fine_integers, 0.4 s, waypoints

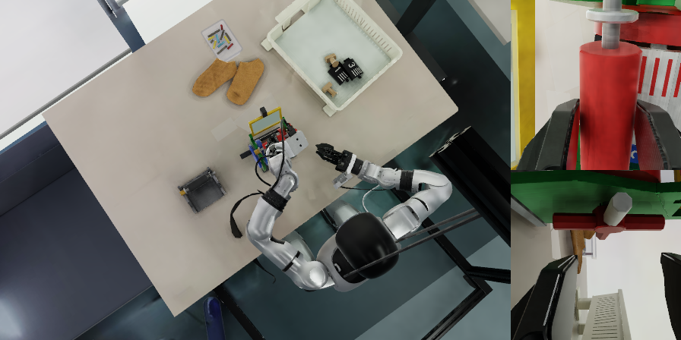R 281 -102 89, 83 56 -2, 3 0 100, 39. L 373 10 156, 45 -24 -86, -89 1 -46, 26. Camera 188 191 1474, 11 -7 -99, -55 -84 0
28093,-10246,8871,9010,16477,16252,3933,37280,985,15554,-19580,21065,-7379,2631

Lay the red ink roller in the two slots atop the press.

28095,-10238,8869,9009,16477,16254,4022,37154,1012,14566,-18948,20959,-6152,1566
